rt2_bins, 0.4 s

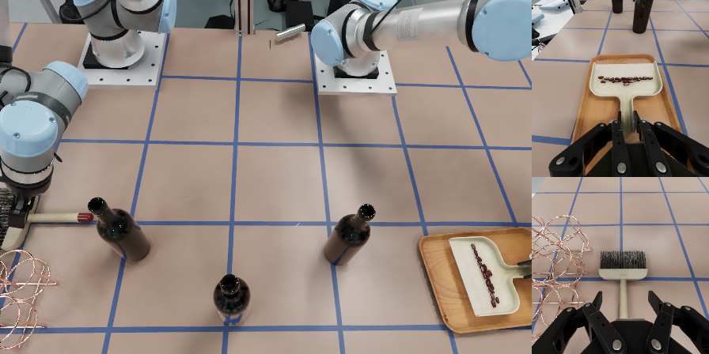R 548 -442 98, 1 -48 -88, -100 0 -1, 87. L 677 675 43, 5 -59 -80, -100 -8 0, 26. Camera 872 47 801, -49 4 -87, 1 100 4

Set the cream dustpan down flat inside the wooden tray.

0 128 128 128 128 128 128 1 128 129 123 130 128 129 255
